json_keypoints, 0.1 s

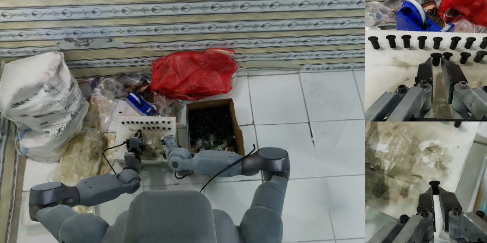R 406 40 135, 38 17 -91, 39 -92 -1, 8. L 492 190 132, 89 -5 -45, -4 -100 3, 12. Camera 49 -18 1552, 33 0 -94, 0 -100 0
{"right": {"points": [359.4, 19.5, 244.2, 400.0, 53.3, 135.6, 411.1, 27.4, 135.3]}, "left": {"points": [385.4, 195.8, 186.7, 491.5, 173.9, 132.6, 492.7, 205.8, 131.5]}}

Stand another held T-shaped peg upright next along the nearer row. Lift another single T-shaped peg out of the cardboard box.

{"right": {"points": [359.7, 24.0, 241.7, 400.9, 56.3, 133.1, 410.8, 35.5, 133.1]}, "left": {"points": [386.4, 200.1, 183.1, 495.2, 182.7, 134.6, 496.3, 202.7, 134.2]}}
